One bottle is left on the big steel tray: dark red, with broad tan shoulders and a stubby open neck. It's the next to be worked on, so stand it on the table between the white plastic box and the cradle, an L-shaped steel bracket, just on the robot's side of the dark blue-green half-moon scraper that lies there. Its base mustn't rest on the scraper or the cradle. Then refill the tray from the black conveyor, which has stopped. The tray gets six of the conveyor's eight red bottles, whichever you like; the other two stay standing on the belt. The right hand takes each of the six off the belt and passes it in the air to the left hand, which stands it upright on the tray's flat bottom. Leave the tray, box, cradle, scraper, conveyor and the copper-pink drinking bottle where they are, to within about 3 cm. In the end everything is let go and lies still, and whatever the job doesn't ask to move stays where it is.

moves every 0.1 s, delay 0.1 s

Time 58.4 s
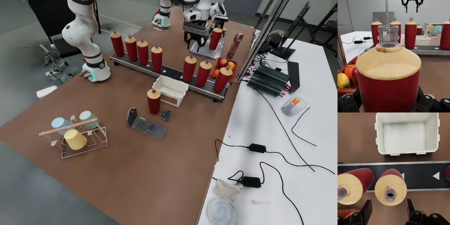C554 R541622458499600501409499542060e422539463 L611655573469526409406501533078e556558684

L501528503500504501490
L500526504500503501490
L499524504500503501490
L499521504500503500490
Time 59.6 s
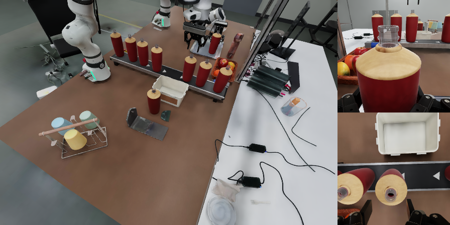C554 R541622458500600500409499542060e422539463 L614665574468526409406500533078e560565682

L496510503500503500490
L496510503500503501490
L496510503
L498507502
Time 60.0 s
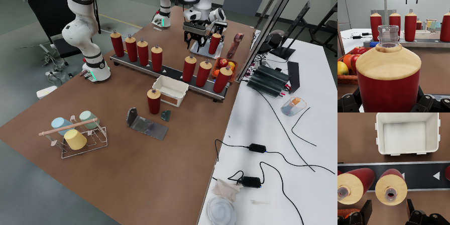C554 R541622458500600500409499542060e422539463 L613667574467526409406500535078e561566682

L500503500
L500503499
L500503499
L499503499
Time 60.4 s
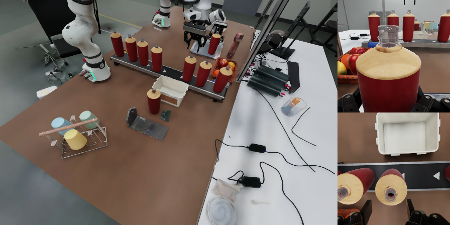C554 R541622458500600500409499542060e422539463 L613667575465525410407500536078e562567683

L500503499
L500503499
L500503499
L500503500
L500503500
L500503501
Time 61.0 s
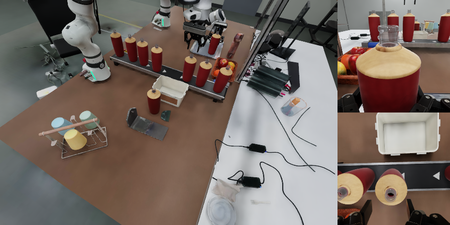C554 R541622458500600500409499542060e422539463 L613667574465525410407500536078e562567683

L500503501
L500503501501500500514
L500503501501500500511
L500503501501500500511
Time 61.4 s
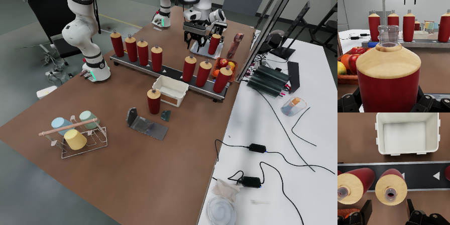C554 R541622458500600500409499542060e422539463 L613667574465525410407500536080e562567683

L500502501501500500507
hold
hold
hold
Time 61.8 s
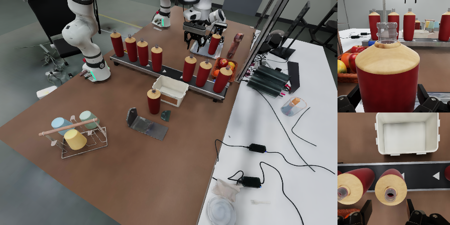C554 R541622458499600500409499542060e422540463 L613668574465526410407500536088e562567683

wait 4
R500509500 L503489509
R500518500 L506480517
R500527500 L507466522
R500534500 L506455524
R499531500 L502458522
R498522500 L496456515
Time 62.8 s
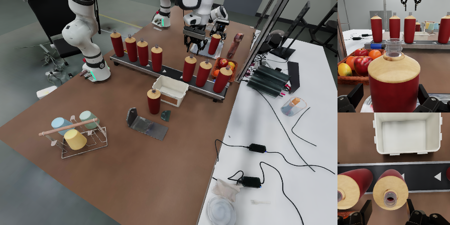C554 R542628458498600501409498542060e424541462 L617661578465526410407500536088e561564685

R497511500 L492454510
R497503499 L490459506
R497500499499501497500 L489458504
R497500499499501497500 L488460504
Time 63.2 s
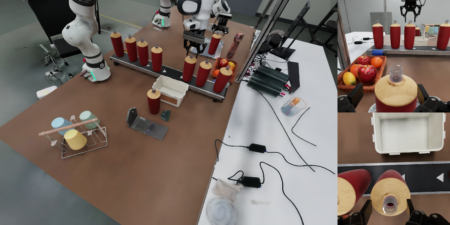C554 R542632459498600501409497542060e425542462 L618648579466526410406500535088e557557688

R495500499 L488463503
R494499500 L488472503
R494497500 L488477503
R496497500 L489481503
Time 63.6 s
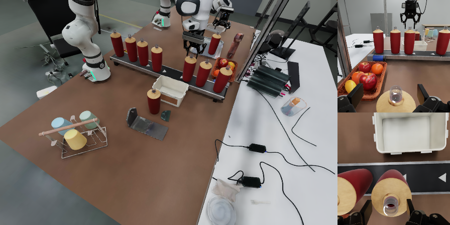C554 R542633458500600501409499542060e424541462 L617638579466526410406500535088e553552689

R498498500 L489482503
L490483503
R502502499 L490485504
R502502499 L490486504
